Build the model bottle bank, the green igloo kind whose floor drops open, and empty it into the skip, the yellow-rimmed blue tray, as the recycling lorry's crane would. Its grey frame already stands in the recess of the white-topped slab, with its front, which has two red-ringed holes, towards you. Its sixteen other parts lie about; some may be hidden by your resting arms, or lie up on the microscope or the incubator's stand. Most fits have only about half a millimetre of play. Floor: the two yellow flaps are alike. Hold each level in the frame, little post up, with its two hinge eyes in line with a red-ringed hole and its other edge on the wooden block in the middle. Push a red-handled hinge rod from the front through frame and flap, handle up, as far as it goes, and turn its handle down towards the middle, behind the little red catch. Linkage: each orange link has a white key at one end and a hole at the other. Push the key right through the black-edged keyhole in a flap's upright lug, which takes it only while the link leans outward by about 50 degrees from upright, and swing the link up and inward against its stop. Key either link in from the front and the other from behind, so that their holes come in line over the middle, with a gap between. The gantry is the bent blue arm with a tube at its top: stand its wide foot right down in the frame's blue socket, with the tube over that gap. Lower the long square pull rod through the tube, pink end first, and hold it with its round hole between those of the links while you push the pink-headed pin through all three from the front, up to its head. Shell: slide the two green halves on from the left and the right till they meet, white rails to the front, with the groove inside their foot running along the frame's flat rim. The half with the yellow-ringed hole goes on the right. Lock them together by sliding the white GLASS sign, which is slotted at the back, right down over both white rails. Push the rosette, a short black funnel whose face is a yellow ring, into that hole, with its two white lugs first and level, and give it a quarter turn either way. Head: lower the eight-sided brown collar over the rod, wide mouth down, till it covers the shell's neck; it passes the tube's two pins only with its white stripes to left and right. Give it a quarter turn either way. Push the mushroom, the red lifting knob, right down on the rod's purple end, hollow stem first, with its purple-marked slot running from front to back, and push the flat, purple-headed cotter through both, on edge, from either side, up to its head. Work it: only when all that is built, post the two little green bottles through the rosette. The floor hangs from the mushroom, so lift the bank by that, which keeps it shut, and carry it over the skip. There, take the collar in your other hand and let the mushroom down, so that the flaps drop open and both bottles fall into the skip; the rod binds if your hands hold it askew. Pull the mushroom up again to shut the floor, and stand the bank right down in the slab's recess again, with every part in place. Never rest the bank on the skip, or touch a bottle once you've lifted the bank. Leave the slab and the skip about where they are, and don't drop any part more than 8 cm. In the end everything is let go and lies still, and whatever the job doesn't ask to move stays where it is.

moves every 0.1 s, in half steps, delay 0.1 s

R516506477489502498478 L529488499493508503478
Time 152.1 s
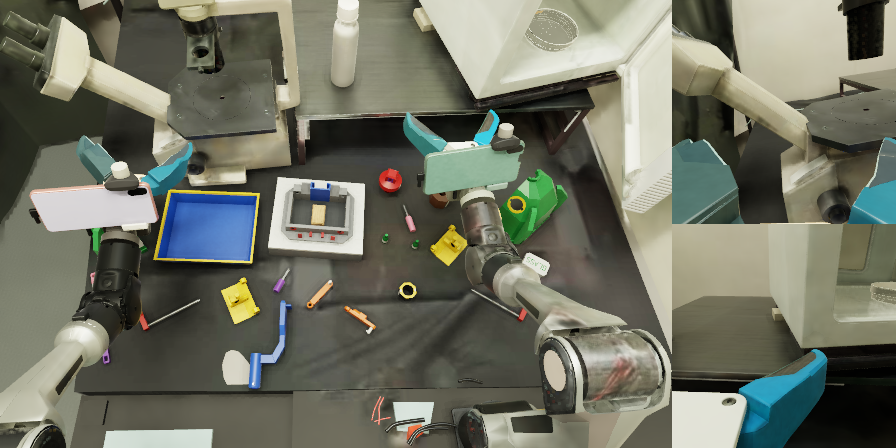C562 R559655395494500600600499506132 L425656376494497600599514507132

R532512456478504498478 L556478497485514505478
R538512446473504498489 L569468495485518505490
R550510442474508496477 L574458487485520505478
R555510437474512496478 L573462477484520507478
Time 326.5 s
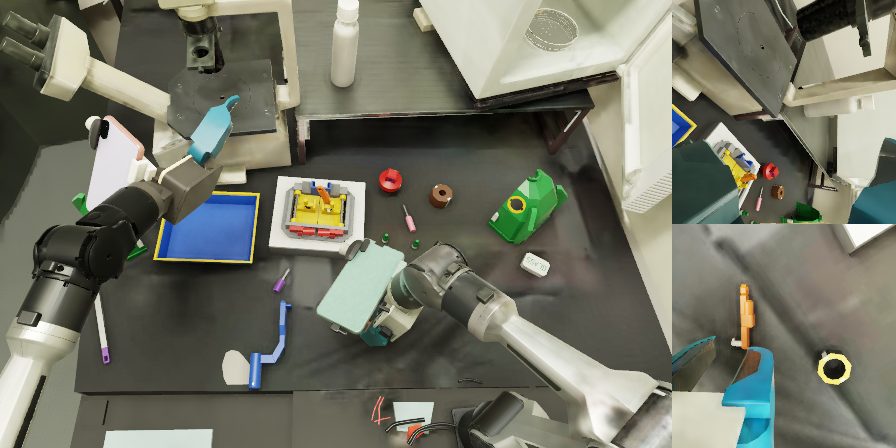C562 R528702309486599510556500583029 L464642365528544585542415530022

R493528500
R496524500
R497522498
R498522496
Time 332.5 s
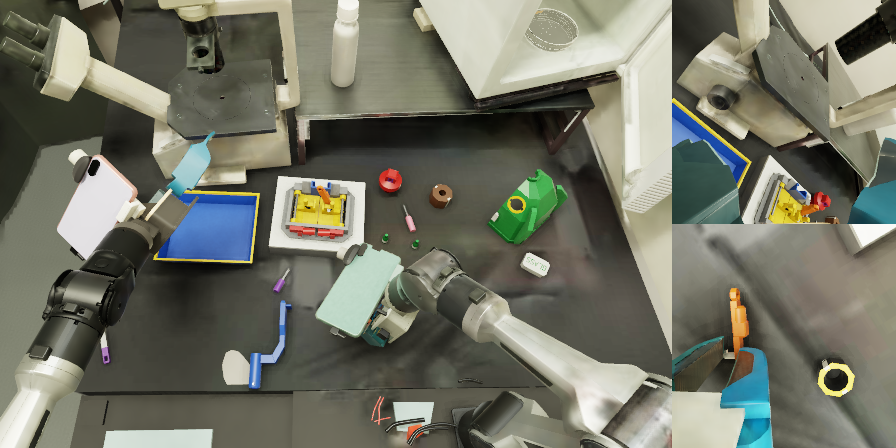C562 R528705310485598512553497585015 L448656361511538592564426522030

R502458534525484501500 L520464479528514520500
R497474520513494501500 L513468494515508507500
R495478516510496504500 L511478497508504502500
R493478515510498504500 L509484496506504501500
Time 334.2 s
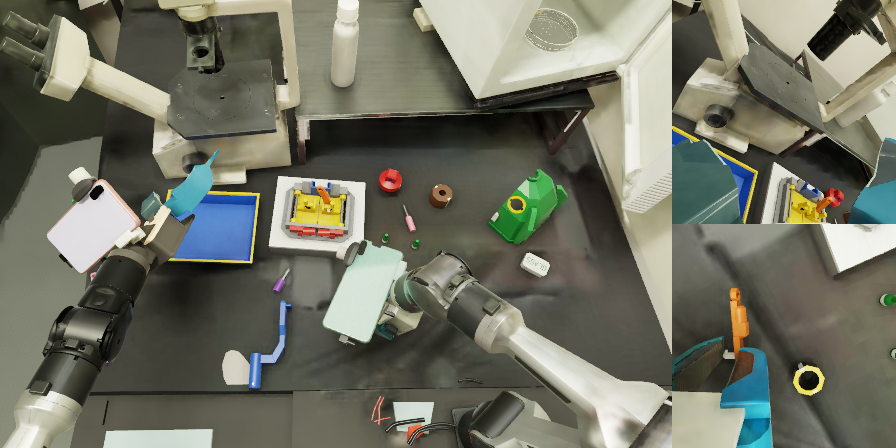C562 R529702314485597520545489589015 L449653357514527595574433508033

R495444551532486505500 L537476483517516515500
R492446547529488506500 L530474486514518511500
R492440551534484507500 L534470483516524512500
R493434557537482504500 L539468482518528513500
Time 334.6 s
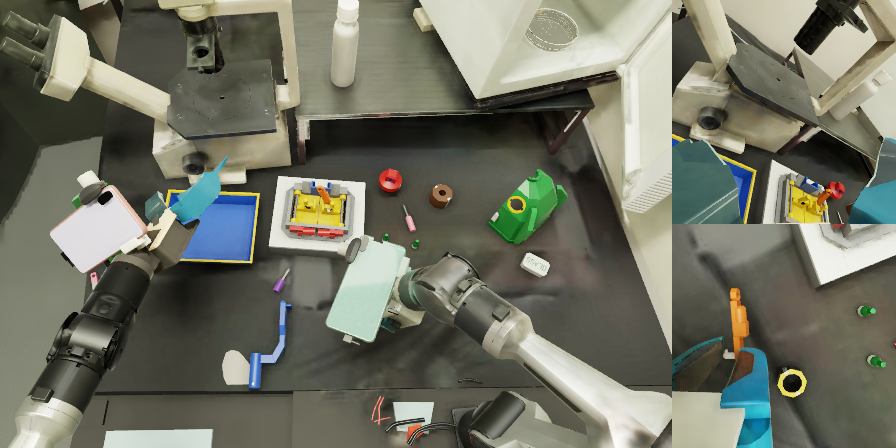C562 R529698318483595528542481589015 L452652356518523596578438501033

R492426566544478506500 L548470475519534519500
R493422569546476505500 L554474470518536520500
R486408588555472503500 L554476470517534522500
R484400603563468501500 L550474472518532520500
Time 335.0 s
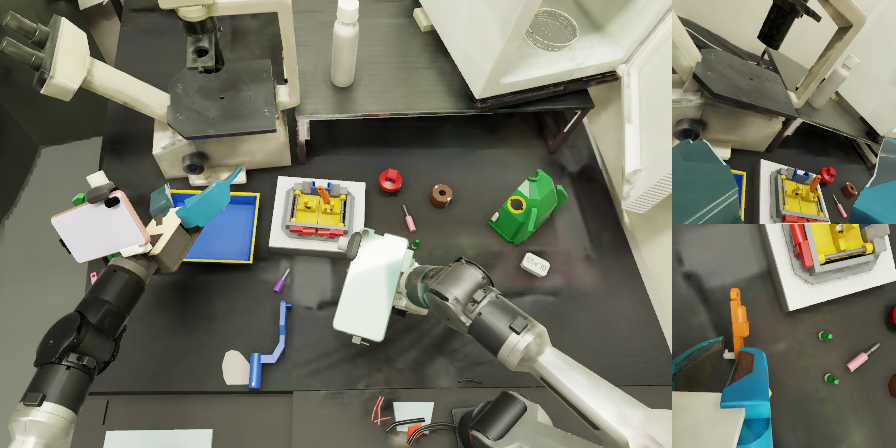C562 R528690326478588542532465588015 L458648353531517594583447482033

R476392615567466499500 L562474484525540536500
R468388617568466500500 L575472497532550555500
R457386612568466500500 L570478515534552563500
R449386610567466499500 L559482527535550561500
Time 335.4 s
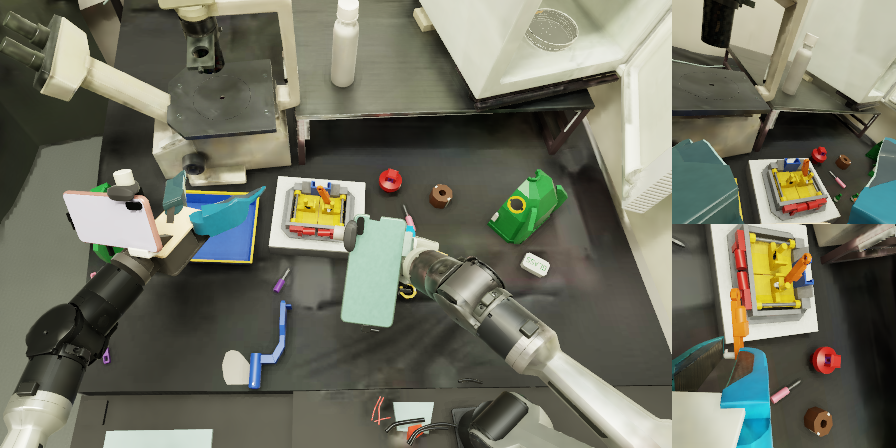C562 R524678343469572562516439578015 L468645352549514586584468457033

R439394603566464496500 L537490527528538550500
R433400602564462495500 L524496526524530538500
R420398596566460496500 L511496516514516523500
R411396591569464495500 L506494509510508511500
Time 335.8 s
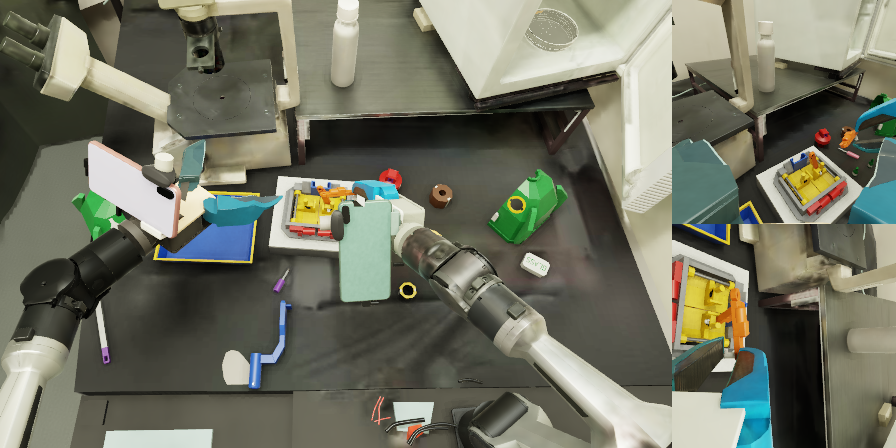C562 R514667359457552574500418557015 L474645356563518576578496437033

R439410561548470502500 L502490504507504504500
R431408551549462500500 L501488503505502503500
R414406548555450499500 L501486503
R386404536566434496500 L501486503
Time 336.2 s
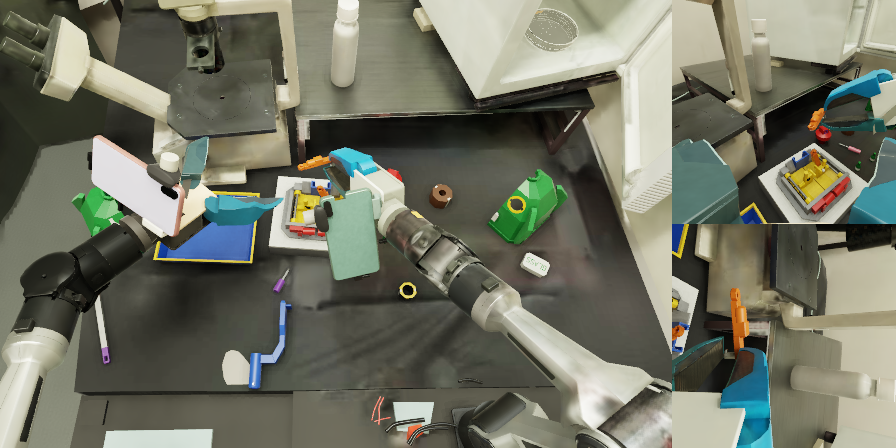C562 R504660370446534577490407534015 L474646357564519575576500435033

R371404515572426493500 L501488503
R391406487569434491500 L498488503
R412410472567440490500 L498488503
R438422464555454491500 L498488503
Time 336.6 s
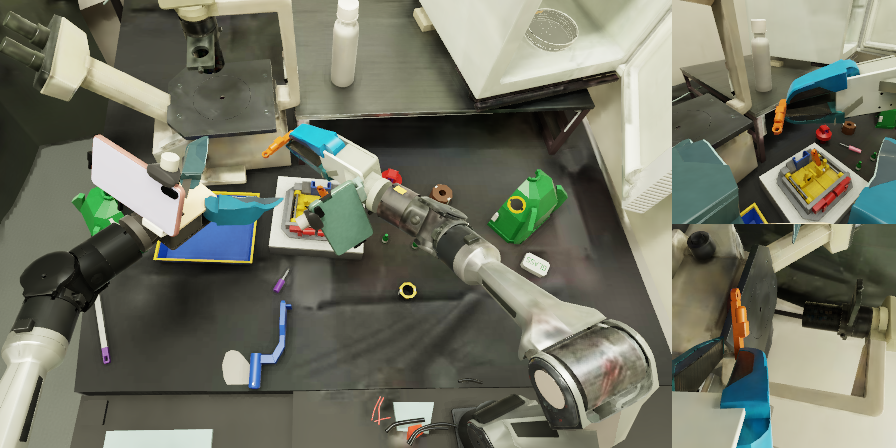C562 R487652375422515560480402498015 L474646357564519575576500435033

R456434464545464492500 L498488503
R475448473529478494500 L498488503
R485456482520488498500 L501488503
R493462489513494501500 L501488503
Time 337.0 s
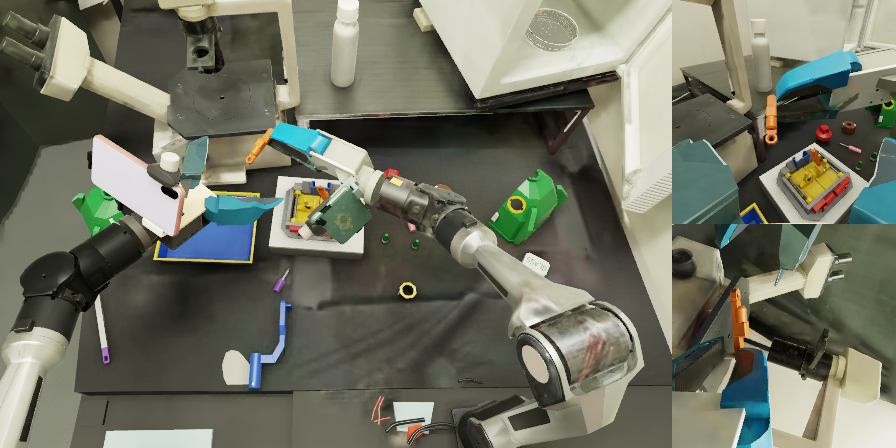C562 R481648372412509548478405477015 L474646357564519575576500435033

R496464491511496502500 L499490502
R496464491510496504500 L498490503
R496464491510496504500 L498490503
R496464491510496504500 L498490503
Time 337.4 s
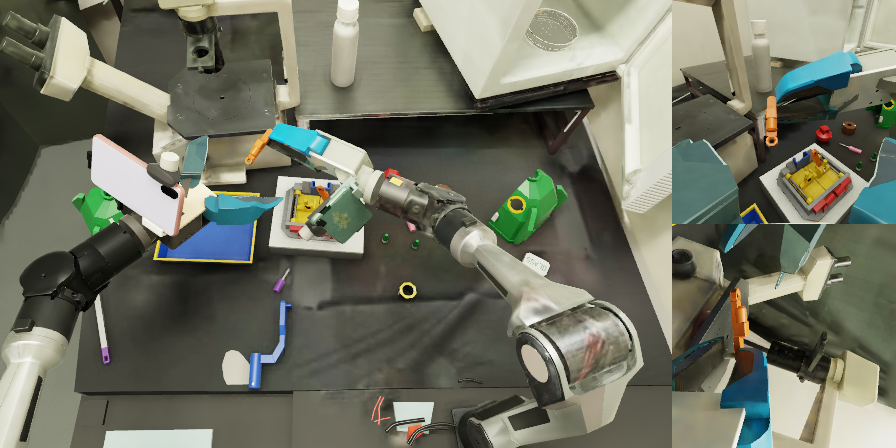C562 R480648371412509547477406476015 L474646357564519575576500435033

R496464491510496504500 L498492503
R496464491511496502500 L499492502
R498462492511496502500 L499494502
R498464492510496504500 L499494502
R498464492510496504500 L499494502
R496464491510496504500 L499494502
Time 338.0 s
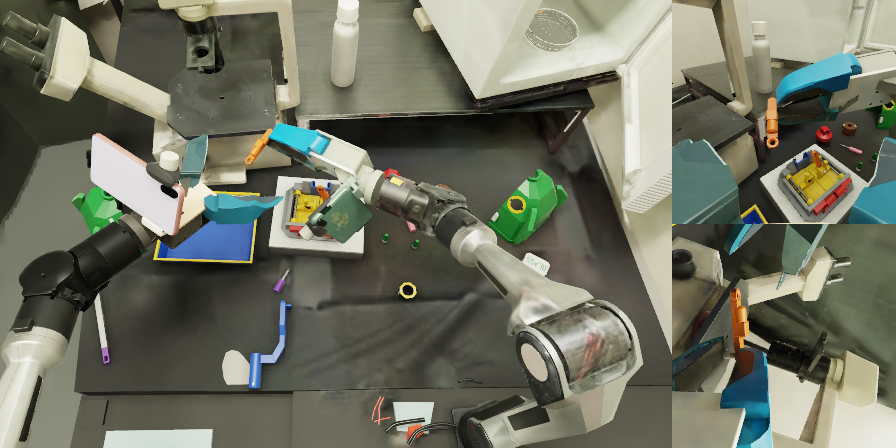C562 R480648371412509547478406476015 L474645357564518575576501435033

R496464491511496502500 L499494502
R496464491509496501500 L499494502
R496462491508496502500 L499496502
R496464491510498504500
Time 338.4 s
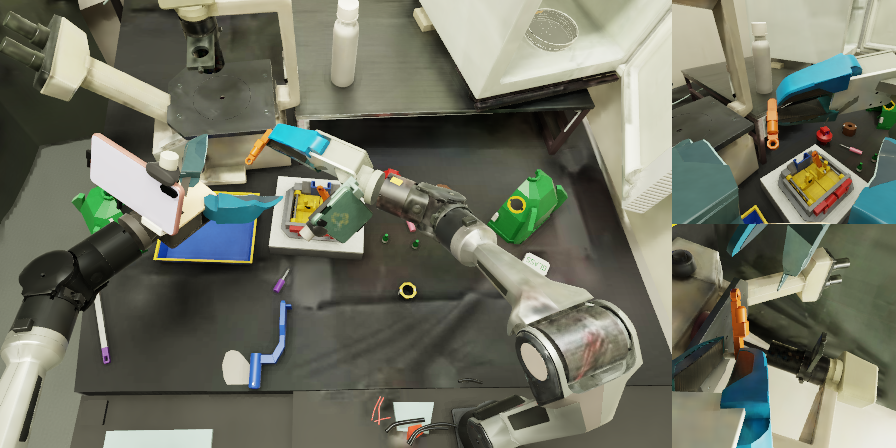C562 R480648371412509546477406475015 L474645357564518575576501435033

R498464492508498502500
R498464492508498502500
R498466492508498502500
R498466492508498502500
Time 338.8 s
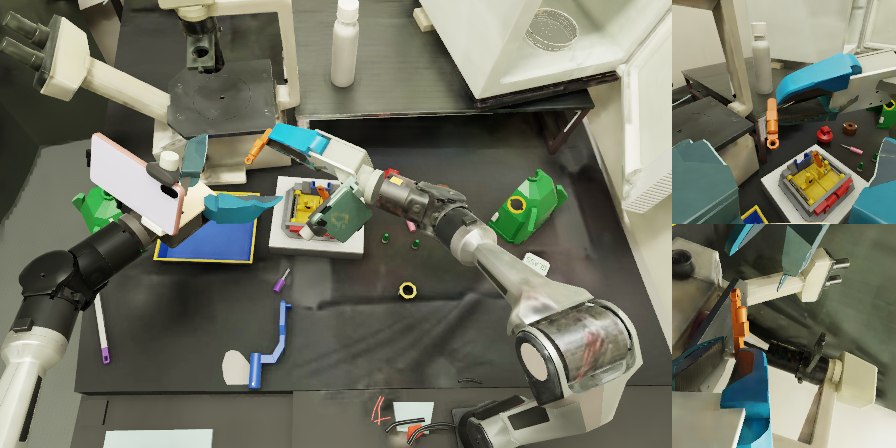C562 R480647371412509546478406475015 L474645357564518575576501435033

R498466492508498502500
R498466492508498502500
R498466492508498502500
R498466492508498502500
R498466492508498502500
R498470492508498502500
R497478493506498501500
R497490493
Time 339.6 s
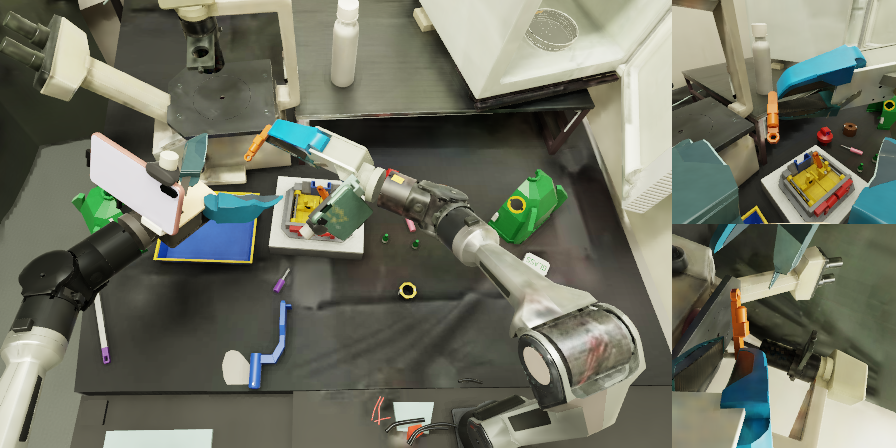C562 R480644371412507546478406473015 L474645357564518575576501435033

R498494496
R498494496
R498494496
R498494496
R498494496
R498496496
R498498496
hold
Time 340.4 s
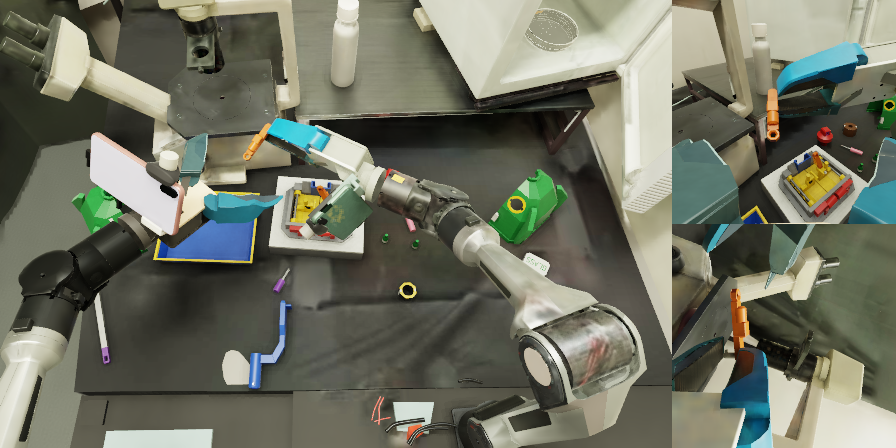C562 R480643371411506546479406472015 L474645357564518575576501435033

hold
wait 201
L500498507503496502500
L501498514507494504500
L502498520510492506500
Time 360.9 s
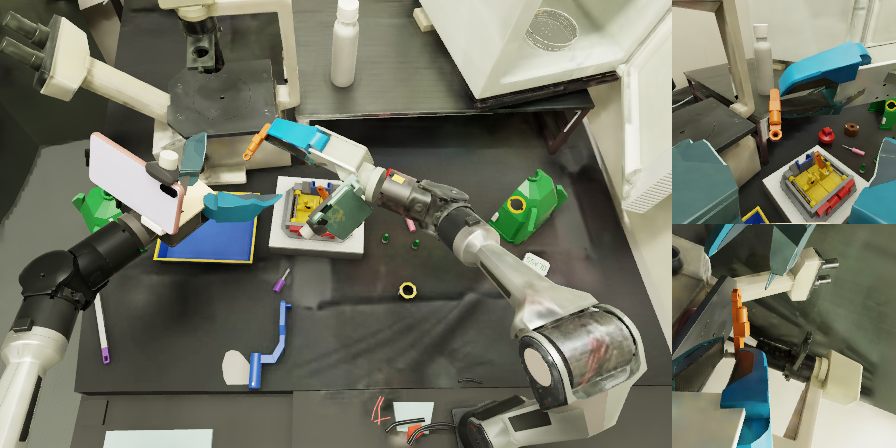C562 R480643371411506546479406472015 L474644358563517576577503436033

L505500519511492505500
L510506518507494504500
L514514516
L515518514
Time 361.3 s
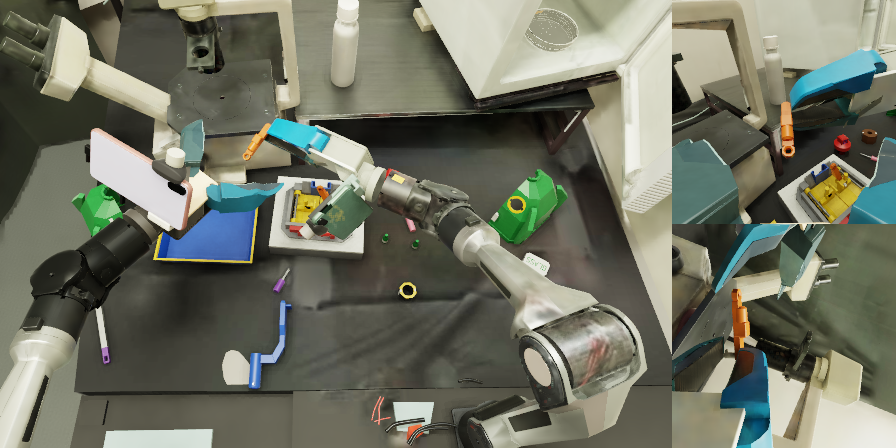C562 R480643371411506546479406472015 L474642361559514580579510440033

L516516512
L516512512
L518506513
L514502511
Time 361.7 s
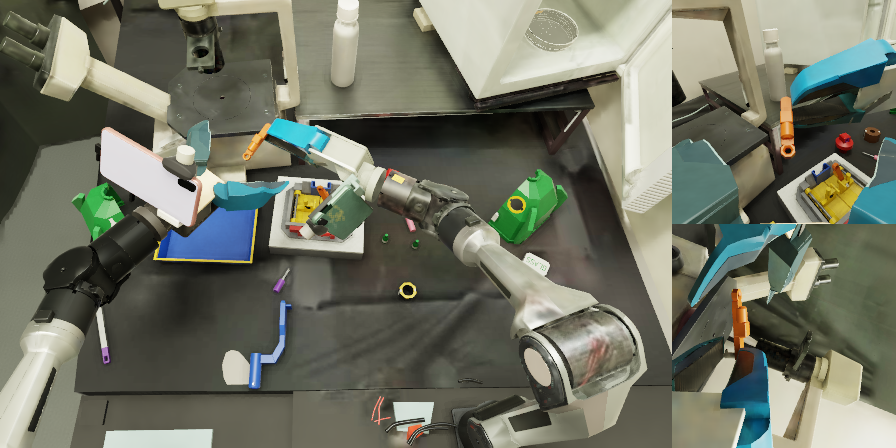C562 R480643371411506546479406472015 L475645364558515580580509440033

L512500507
L510500504
L509500501
L507502500
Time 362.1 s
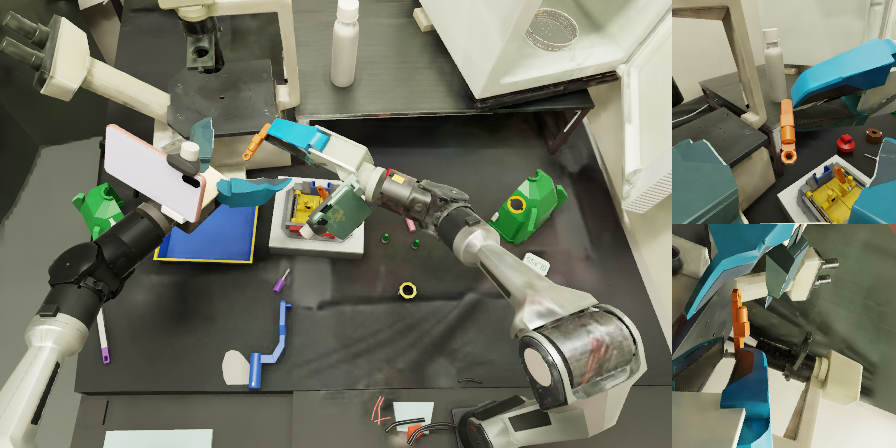C562 R480643371411506546479406472015 L476645365558515580580509440033

L508502498
L506500499
L506500499
L506502499
L506500499
L506500499
L506500499
L506500499
L506502499
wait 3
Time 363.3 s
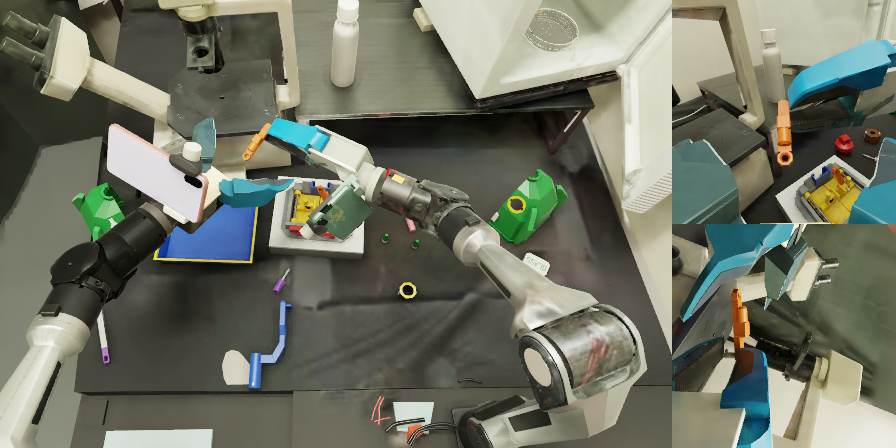C562 R480643371411506546479406472015 L477645365558515580579509440033

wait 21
L500500500498500499467
L500500500498500499467
L500500500498500499482
L500500500500500500491
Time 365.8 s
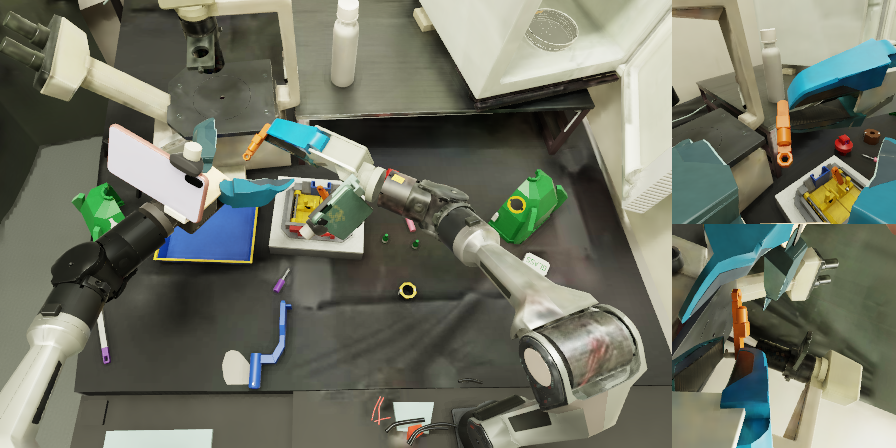C562 R480643370411506546479406472015 L477645365559515580579509440010

L500500500500500500491
L500500500500500500491
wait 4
R500500500500500500514
R500498500500500500514
R500498500500500500509
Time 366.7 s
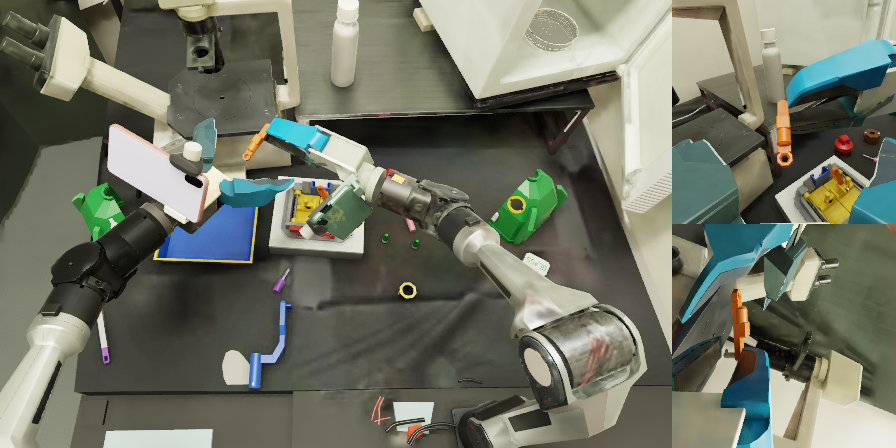C562 R480643370411506546479406472023 L477645365559515580579509440010

hold
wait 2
R510500495
R520498491
R524500487
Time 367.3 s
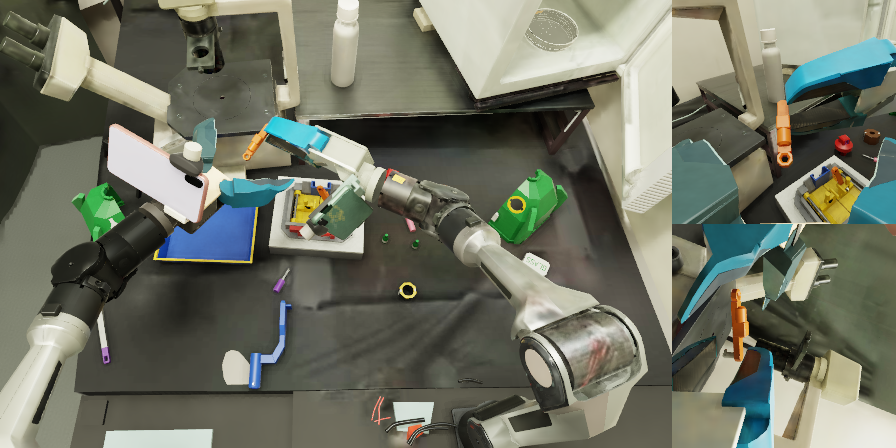C562 R480643370411506546479406471028 L477645365559515580579509440010

R520504491
R516504493
R516506493
R519504493
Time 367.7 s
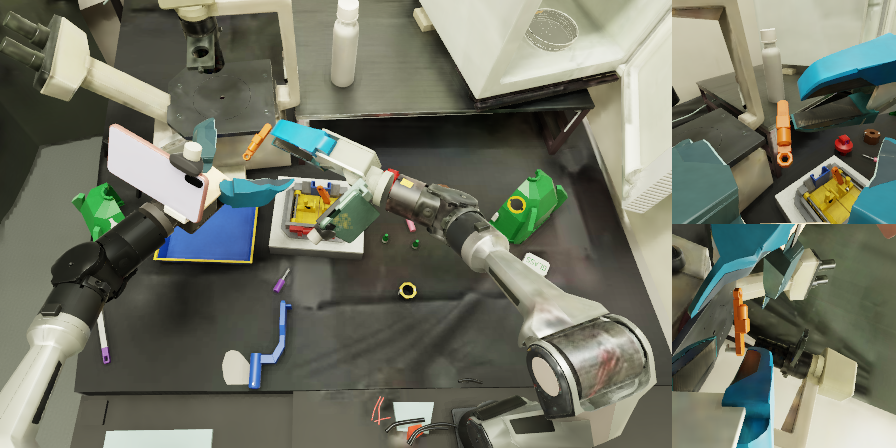C562 R483642368411506546479407471028 L477645365559515580579509440010

R520504491
R520504491
R515506495
R508506498
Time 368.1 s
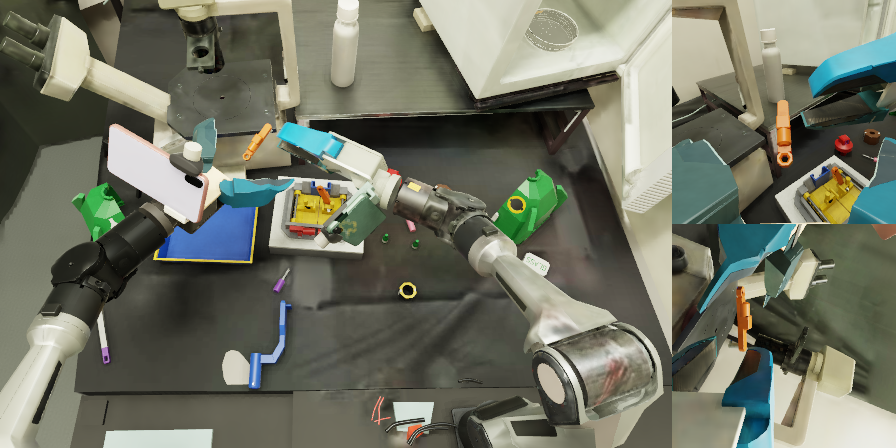C562 R485642367411506546479407471028 L477645365559515580579509440010

R507506500
R504506500
R504504500
R504504500
R504504500
R504504500
R504506500
R504504500
R502504501
hold
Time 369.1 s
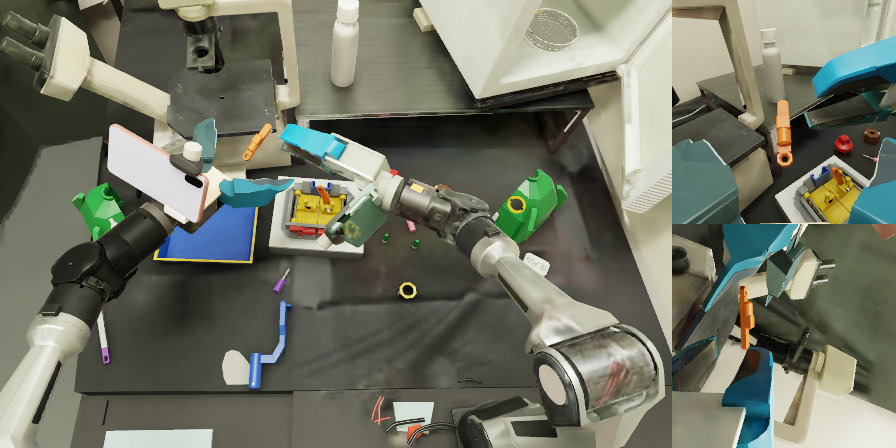C562 R486642367411506546479407471028 L477645365559515580579509440010

hold
R506484509494512506500 L499502486494496487491
R510464513490524513500 L497506470487490476491
R533456515479542522500 L487518452478482459491
R551456513468552529500 L477522441471476447491
R579482497450556535500 L464532440464468436491
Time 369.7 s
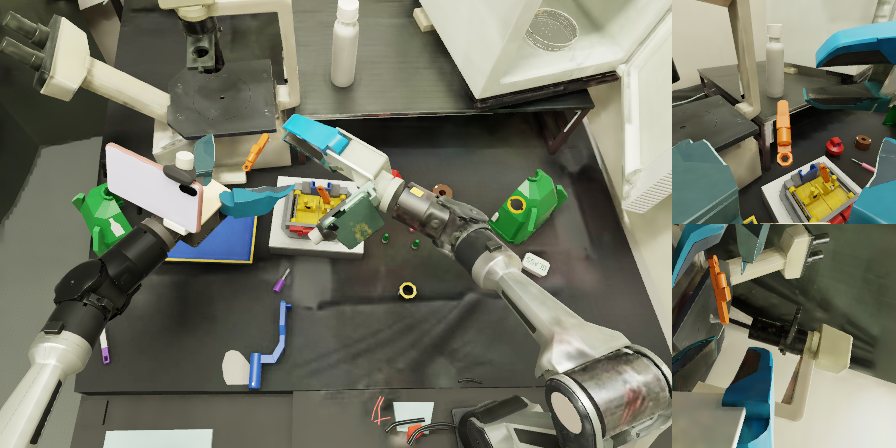C562 R489636368418502557483404480028 L476647360555514582583493445010

R598504483438556537500 L453538443460464428491
R598530455424548540500 L443542451457460422491
R591548432416538545500 L440542456457460422491
R567556403419530549500 L442540464458460420491
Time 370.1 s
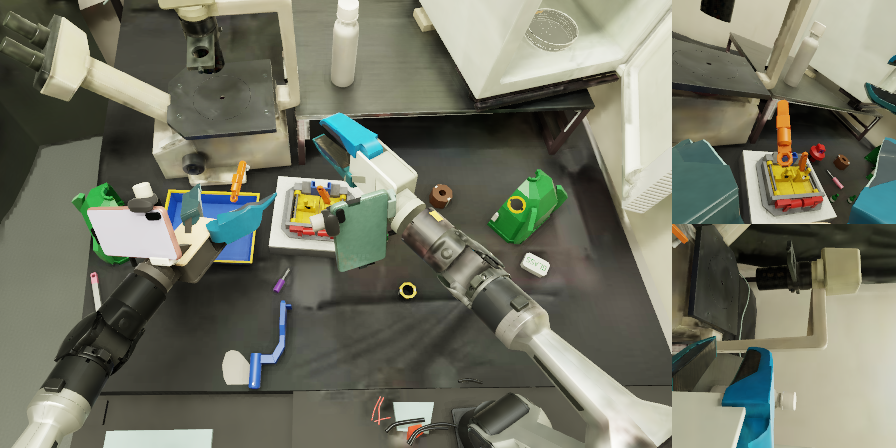C562 R503634363438509578503401515028 L469654351542515590582451470010

R537544429445518532500 L464524478471474444491
R516530463470508514500 L484510488487486468491
R505518489488504504500 L497498493497496486491
R500512496 L501494494
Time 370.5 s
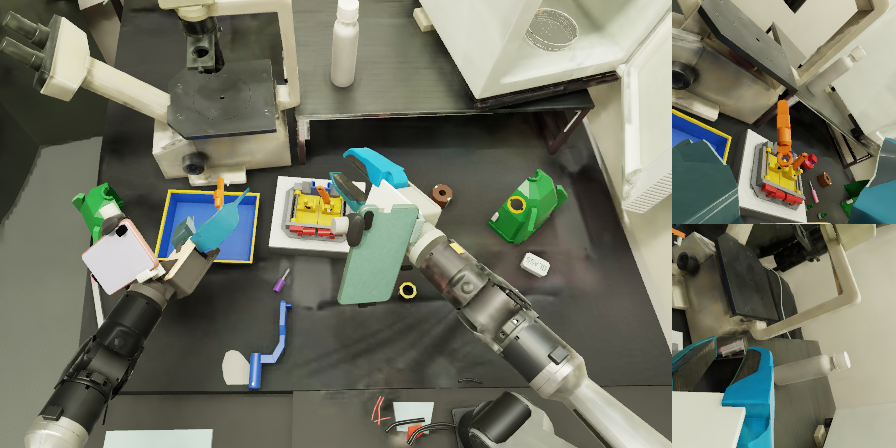C562 R509638352444521580524411540028 L463659348532519593568427492010

R499508497 L501492494
R500508500 L501494494
R500508500 L500494496
R500508500 L500494496
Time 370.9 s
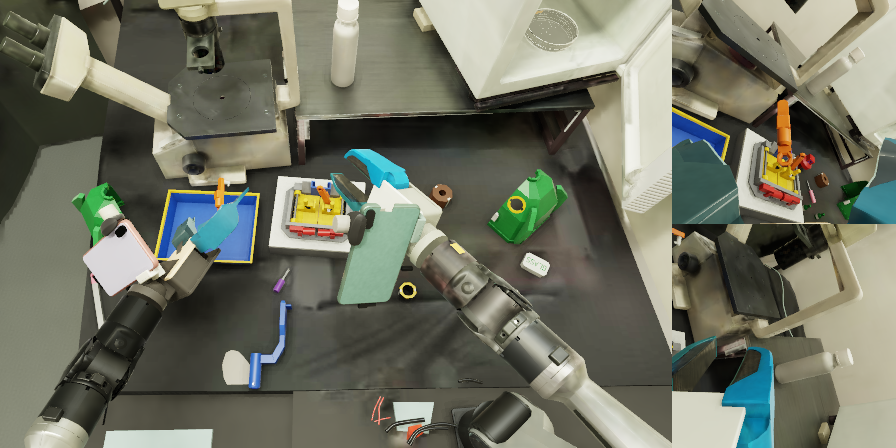C562 R510638352444521580525412540028 L463659348532519593567426492010

R498508499 L500494496
R498508499 L500494496
R498508499 L500494496
R499510497 L500494496
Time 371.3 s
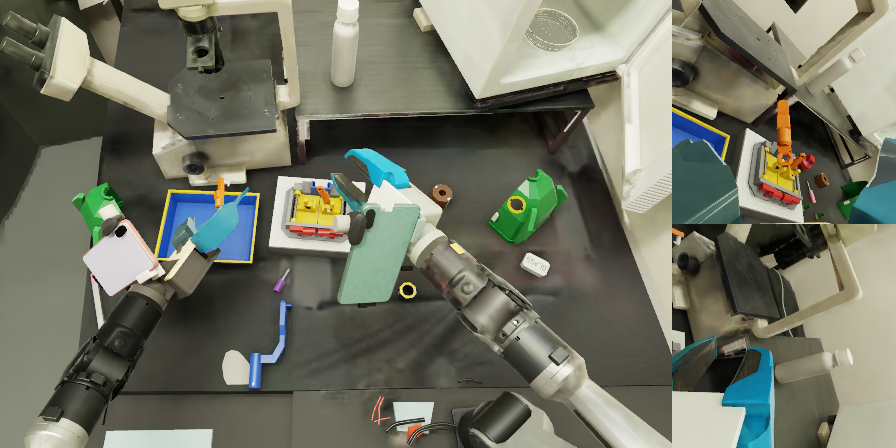C562 R510638352444521580525412540028 L463659348532519593567426492010

R498510499 L500494496
R498508499 L501494498
R498508499 L501496498
R498508499 L503496499
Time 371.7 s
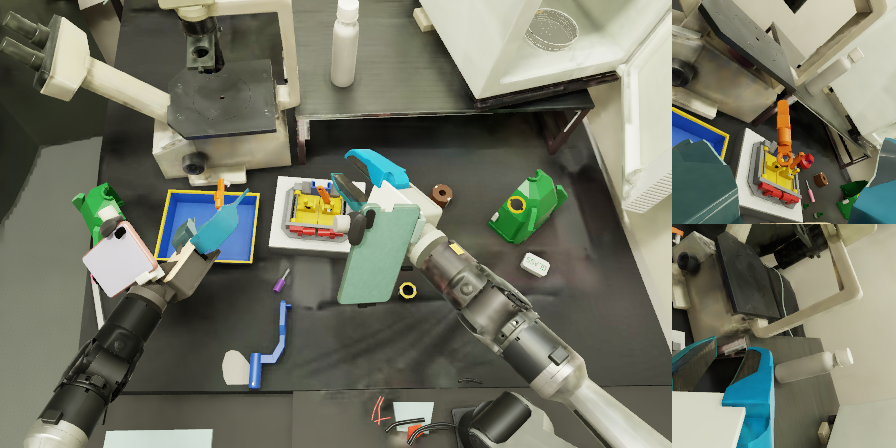C562 R510638352444521580525412540028 L463659347533519593567426492010

R500508500 L503496499
R498508499 L503494499
R498508499 L500494500
R498508499 L500496500
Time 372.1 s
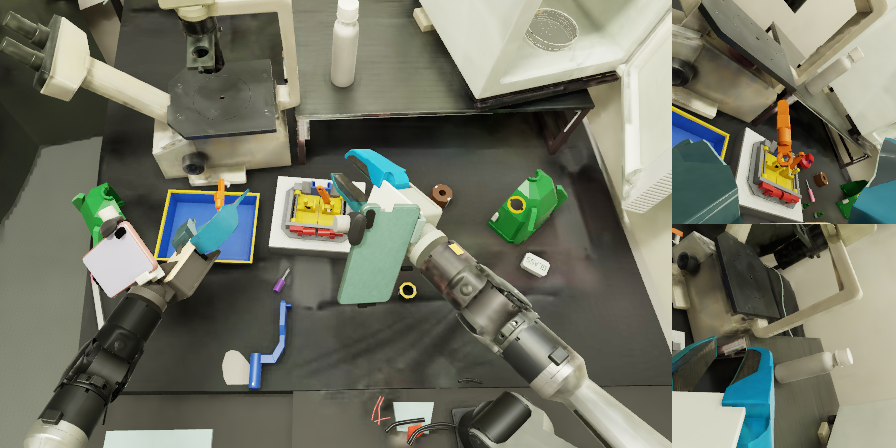C562 R510638352444521580525412540028 L463659347533519593567426492010

R498508499 L500494500
R498508499 L503494499
R502518478485496502500 L495500497494494487491
R505526461476500509500 L487508494488488474491
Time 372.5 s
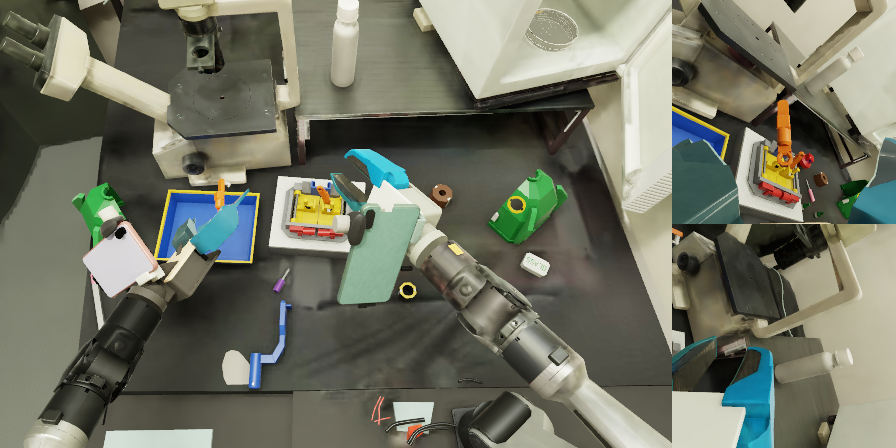C562 R510638352444521580525412541028 L463659347533519593567426492010

R504526460474492508500 L487510494489488477491
R505532458470492510500 L488516493486488473491
R499524464477486507500 L493510496490492482491
R496522453471486513500 L490512494487490476491
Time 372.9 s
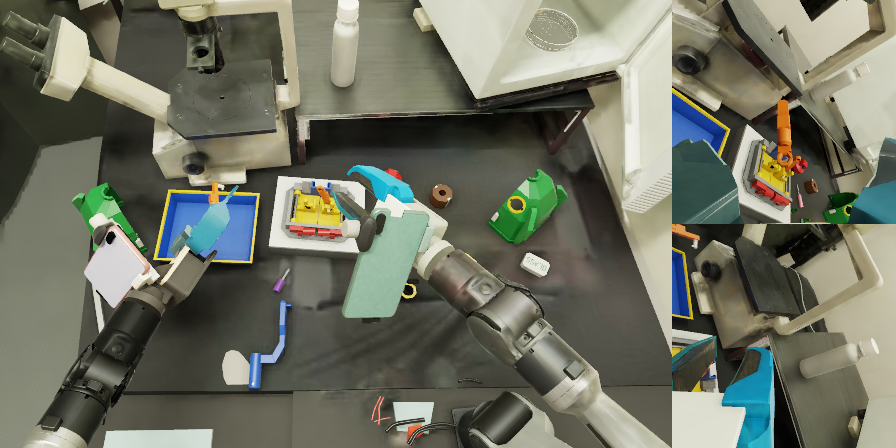C562 R511642346442529576530420553028 L460660346529520594557418501010

R494520440467484515500 L486516492482486468491
R494522430462484519500 L483520490479484461491
R493556439455482524500 L481524488470478446491
R486588449447480529500 L481526488464472433491
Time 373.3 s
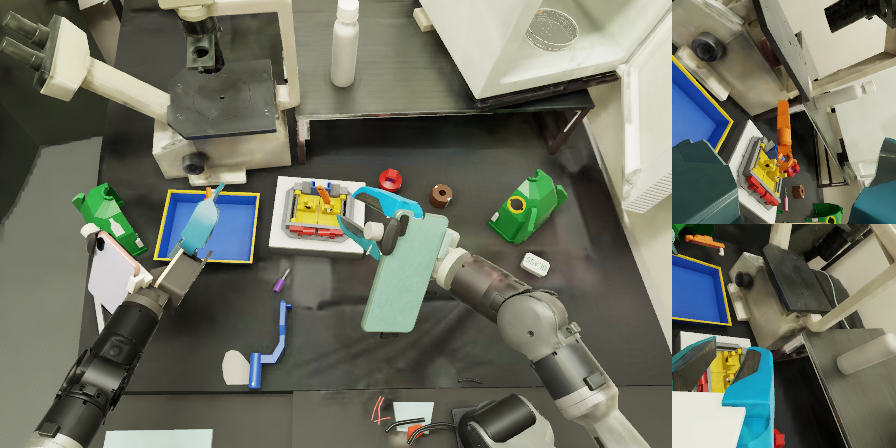C562 R513647338436537567533435568028 L458662345525524594541410512010

R488616467449482530500 L489524491459468421491
R492630479452484529500 L496510495460466417491
R501636484455492531500 L508498498462468416491
R504632482457496535500 L517494499461470415491
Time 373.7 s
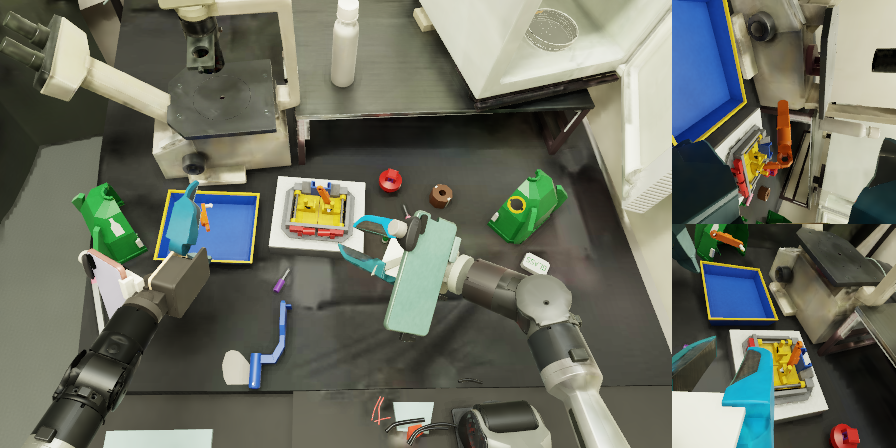C562 R514665334427543553538462584028 L456667343520537591498407538010

R502616473461502537500 L529492502461472415491
R500594469467506538500 L537494504456472414491
R496564472476506532500 L550494507454474415491
R492542474482506529500 L556492508453474417491
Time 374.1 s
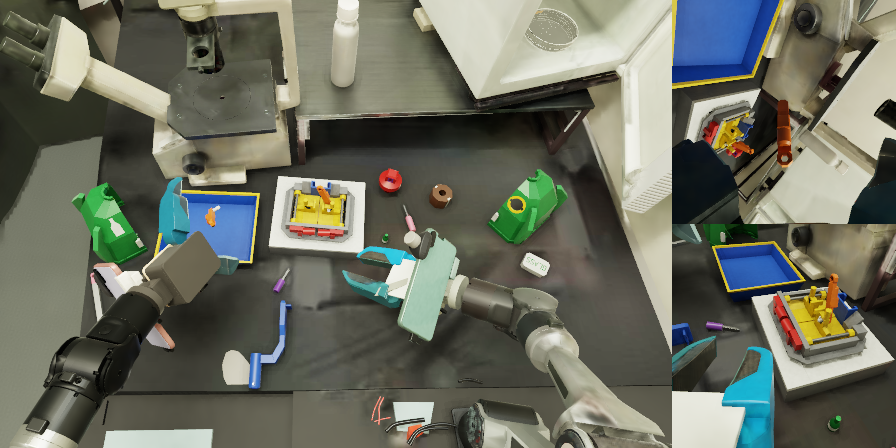C562 R517687330422542546545489588028 L459666343523546586451430551010

R491514485490504520500 L564492511451476419491
R489496491496502514500 L570492512450476417491
R489488495498500511500 L575494516446478420491
R489488495498498511500 L577494519443478420491
